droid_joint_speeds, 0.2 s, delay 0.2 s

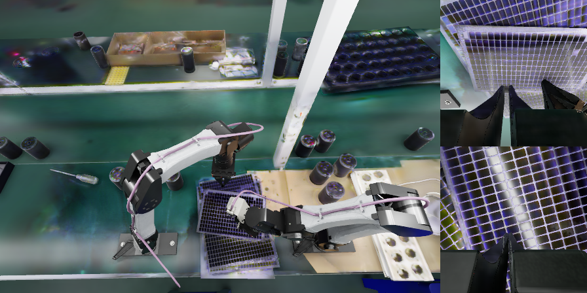R joints 84 72 23 4 13 13, 61 -21 31, 30 66 -69, 91 -41 0, 0. L joints -52 106 93 -75 -1 -45, 184 38 124, 4 0 -100, -12 -99 0, 5. Camera -154 38 892, 54 1 -84, -1 -100 -2

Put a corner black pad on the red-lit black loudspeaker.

[0.01, -0.02, -0.02, 0.03, 0.00, -0.03, 1.00, 0.81, -0.40, -0.30, -0.06, 0.01, 0.82, 1.00]
